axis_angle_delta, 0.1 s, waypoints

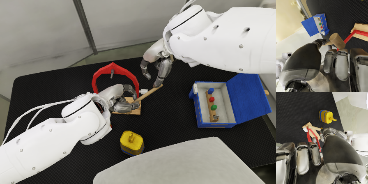R 458 -73 295, -33 7 -94, -94 -13 32, 36, tips -46 -73 201, -42 -117 201, -20 -77 99, -1 -80 93, 17 -86 82. L 428 -11 231, -13 -71 -70, 93 15 -33, 9, tips -40 88 192, -40 105 192, -21 76 101, -1 78 95, 16 83 83. Camera 176 45 780, 46 -11 -88, -23 -97 0

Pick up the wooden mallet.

right position: 0.0 0.1 0.1; rotation: -0.66 -0.15 0.74 0.9; gripper: 3.7
left position: 0.1 -0.2 0.2; rotation: 0.57 -0.81 -0.13 0.4; gripper: 0.0; index: 0.0 0.0 0.0
